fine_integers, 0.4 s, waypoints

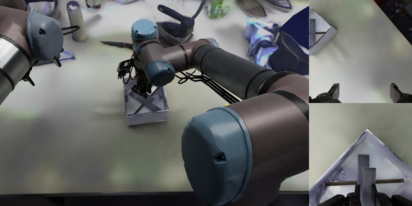R 537 22 90, 0 0 -100, -77 64 0, 22. L 449 315 306, 0 1 -100, -77 64 0, 87. Camera -1 6 856, 54 -2 -84, -1 -100 2
53685,2183,9041,13394,-28415,4,2203,44877,31510,30612,-13300,28449,82,8740

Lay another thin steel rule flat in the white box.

53679,2089,5369,13359,-28403,-13,2131,44870,31515,30611,-13304,28442,102,8733
